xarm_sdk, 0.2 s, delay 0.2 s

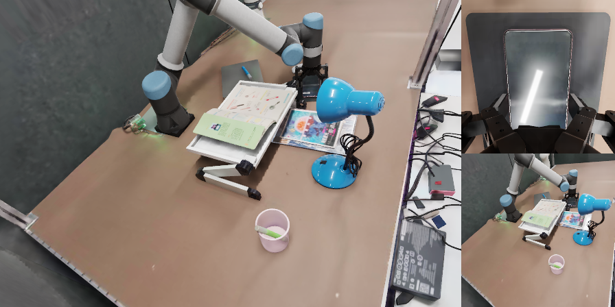R 507 414 16, 0 0 -100, 95 32 0, 74. Camera 796 -599 729, -45 52 -72, 86 47 -20
arm.set_servo_cartesian([507.0, 414.3, 16.3, -179.8, -0.1, 108.5])
arm.set_gripper_position(739)

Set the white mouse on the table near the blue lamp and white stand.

arm.set_servo_cartesian([494.9, 434.0, 64.7, -179.7, -0.1, 103.7])
arm.set_gripper_position(850)
